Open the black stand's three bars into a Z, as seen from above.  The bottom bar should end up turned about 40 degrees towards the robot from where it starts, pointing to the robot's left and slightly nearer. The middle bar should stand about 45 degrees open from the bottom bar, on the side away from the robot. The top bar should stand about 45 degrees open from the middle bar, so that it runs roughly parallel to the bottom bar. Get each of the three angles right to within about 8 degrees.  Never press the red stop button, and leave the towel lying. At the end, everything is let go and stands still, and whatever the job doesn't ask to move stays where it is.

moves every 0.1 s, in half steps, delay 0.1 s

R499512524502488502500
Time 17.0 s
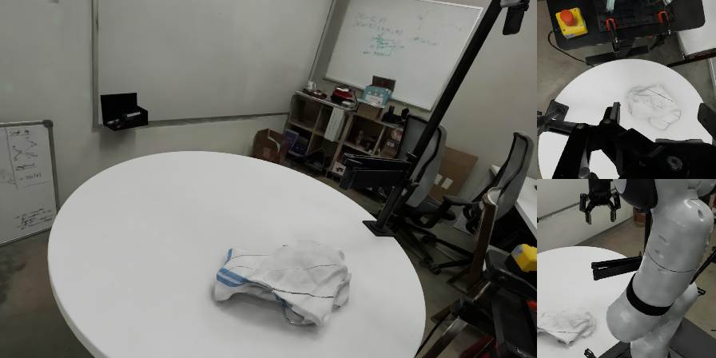C524 R584469371508594467426484434084e644389295

R496524548505478505500
R495540574507466507500
R496548591509460508500
R494544587509462506500
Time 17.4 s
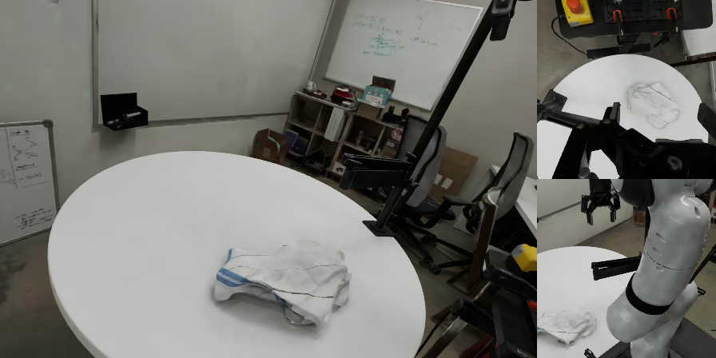C524 R584473378508595470436482425084e641389298

R494548587509460506500
R494550589509458506500
R494544578509462506500
R496550579509460506500
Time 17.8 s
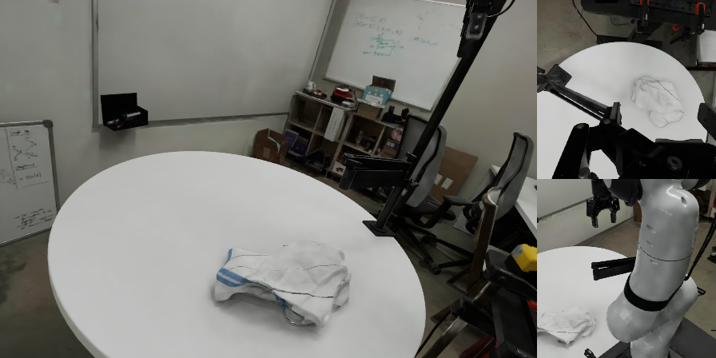C524 R583480387509596475450483415084e636390303

R496554579511458506500
R498548571509462506500
R500556571509462506500
R500562571509458508500
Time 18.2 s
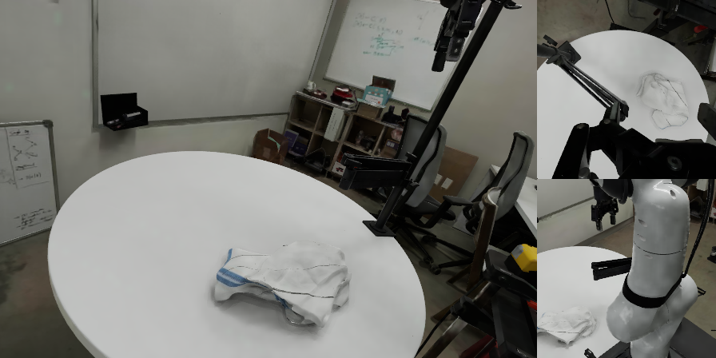C524 R581490397510598481470484406084e631392308

R499556565509462506500
R500564561509462508500
R498570561509460508500
R497564553509464508500
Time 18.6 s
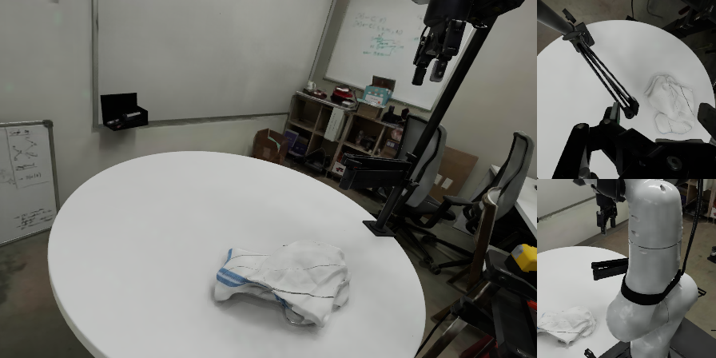C524 R581499406509599486489488401084e626394313

R499574547508462510479
R497580542508460510479
R497574534506464511482
R496580530506462511492
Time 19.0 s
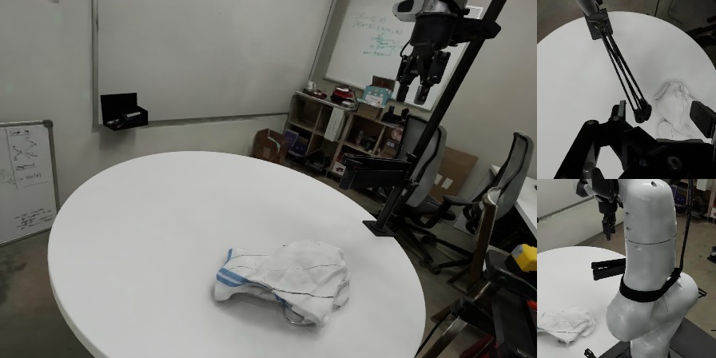C524 R581510412509599492508491401063e622397318

R494586529508462512500
R493580525508464512500
R494586519508462512500
R495590515505462513500
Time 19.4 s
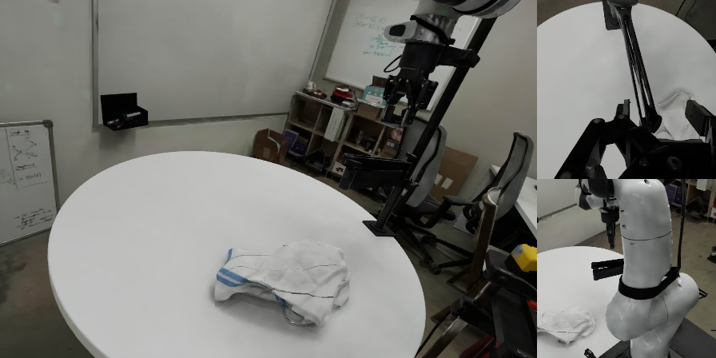C524 R581522416506600497527495404063e619400323

R496588511505464513500
R496580507504474509500
R497568505505484507500
R493554503503492505500
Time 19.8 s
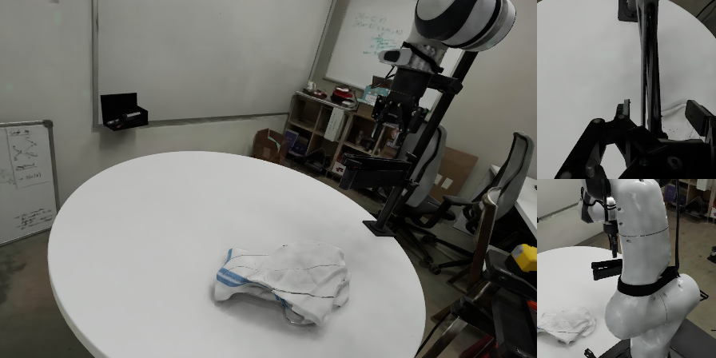C524 R581535418503600499540498409063e616403327

R493542503501496504500
R494534501
R495526503
R495522505501498506500
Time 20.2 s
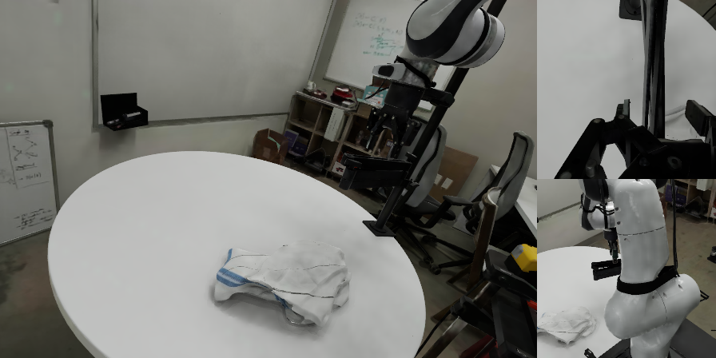C524 R580541417503600499542498409063e614405330

R495520505503498507500
R495520505
R497522504
R496518501
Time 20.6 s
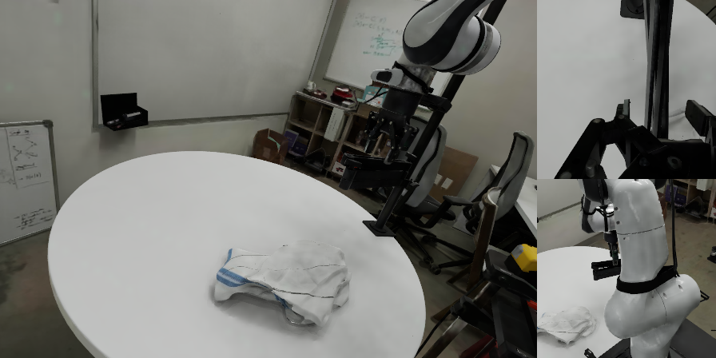C524 R580544418502600499542499409063e613407331

R496512501
R496506501
hold
hold
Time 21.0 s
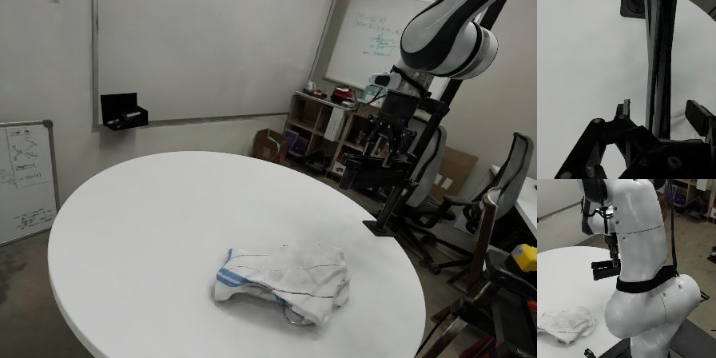C524 R580545418502600499542499409063e613407332

hold
hold
hold
hold
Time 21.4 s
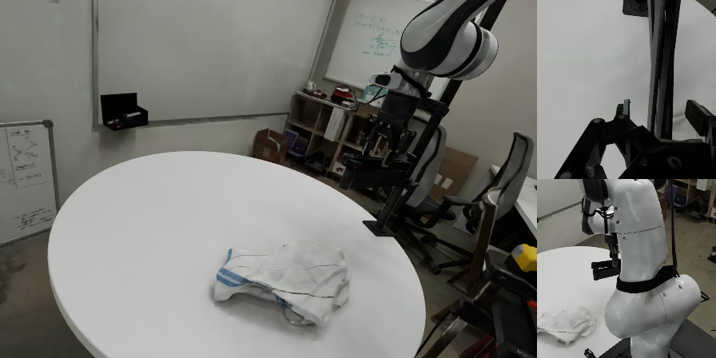C524 R580545418500600500542500409063e613407332

hold
hold
hold
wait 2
R502496498500500500479
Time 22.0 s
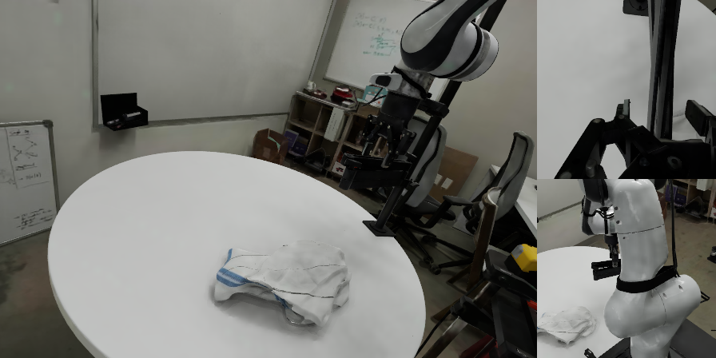C524 R580546418500600500542500409063e613407332

R503496496500500500479
R503496496500500500460
R503496496500500500460
R502496498500500500460
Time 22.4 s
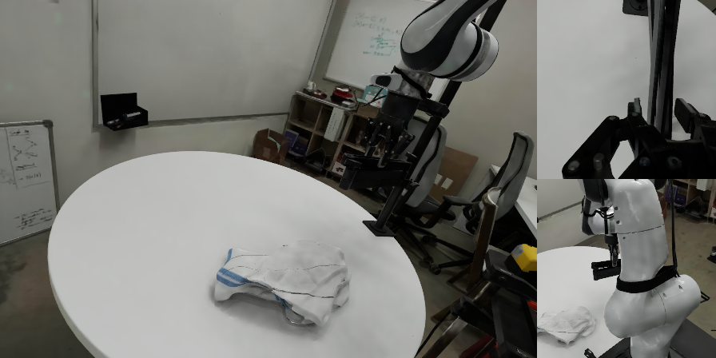C524 R580546418500600500542500409031e613407332

R502496498500500500469
R502496498500500500479
R503496496498500500482
R502496498498500500482
